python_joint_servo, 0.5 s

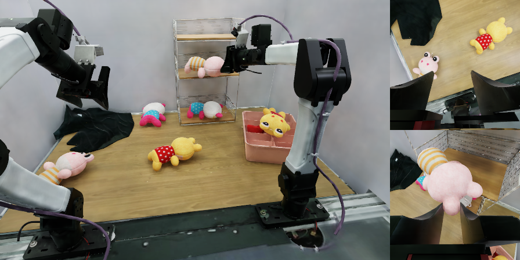R joints 1 94 83 -3 -28 -8, 502 -222 312, 85 48 -22, 49 -87 2, 32. L joints -9 62 80 -64 7 8, 251 252 289, 66 -23 -72, -32 -95 0, 82. Camera -367 36 533, 86 -13 -50, -15 -99 0
right.servo_j([0.024, 1.640, 1.452, -0.057, -0.485, -0.139])
right.gripper.move(0.032)
left.servo_j([-0.162, 1.083, 1.398, -1.115, 0.119, 0.136])
left.gripper.move(0.082)

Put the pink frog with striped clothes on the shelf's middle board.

right.servo_j([0.036, 1.884, 1.709, 0.017, -0.396, -0.094])
right.gripper.move(0.000)
